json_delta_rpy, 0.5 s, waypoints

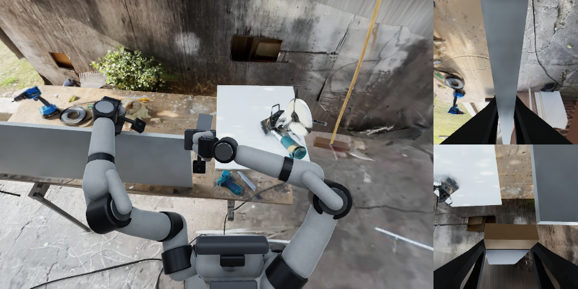R 381 87 463, 70 0 -72, 4 100 4, 55. L 426 425 436, 2 35 -93, -100 8 0, 17. Camera -127 38 1149, 57 -1 -82, -2 -100 0

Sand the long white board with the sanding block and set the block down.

{"right": {"position": {"x": -5.2, "y": 60.2, "z": -2.1}, "rotation": {"roll": -0.5, "pitch": -0.8, "yaw": 3.6}, "grip": 0.15}, "left": {"position": {"x": -0.1, "y": 0.0, "z": 0.0}, "grip": 0.00}}
